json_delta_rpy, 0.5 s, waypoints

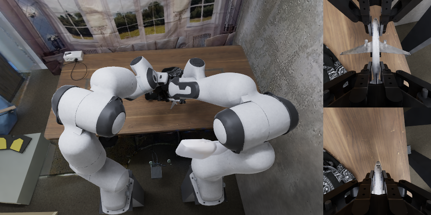R 404 -154 176, 4 13 -99, -97 25 0, 14. L 425 -70 175, -11 -45 -89, -97 25 0, 14. Camera -200 2 1129, 51 -3 -86, -8 -100 -1

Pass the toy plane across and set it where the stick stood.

{"right": {"position": {"x": 0.0, "y": -0.4, "z": -1.7}, "rotation": {"roll": 0.2, "pitch": 0.2, "yaw": 0.0}, "grip": 0.56}, "left": {"position": {"x": 1.2, "y": 0.4, "z": 0.3}, "rotation": {"roll": 0.0, "pitch": -0.1, "yaw": 0.2}, "grip": 0.00}}
